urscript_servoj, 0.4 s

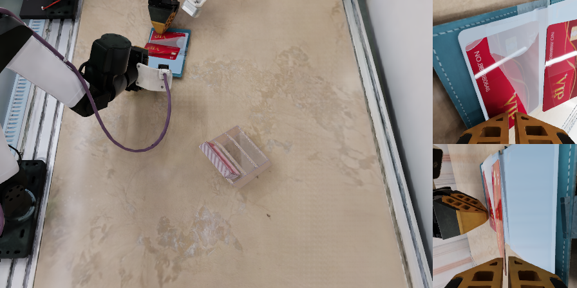R joints 51 107 32 44 -17 80, 230 53 39, 30 82 -49, -18 -46 -87, 1. L joints -9 110 59 -47 41 11, 263 154 23, -21 -63 -75, -23 -71 66, 0. Camera 382 -537 753, 2 44 -90, 100 -3 1
servoj([0.8852, 1.8706, 0.5654, 0.7686, -0.2985, 1.4018]) # right
rq_move(251) # right
servoj([-0.1516, 1.9192, 1.0324, -0.8226, 0.7163, 0.1954]) # left
rq_move(255) # left

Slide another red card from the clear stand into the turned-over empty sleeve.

servoj([0.8676, 1.8787, 0.5747, 0.7606, -0.3309, 1.3804]) # right
rq_move(255) # right
servoj([-0.1507, 1.9509, 1.0064, -0.7938, 0.6061, 0.1885]) # left
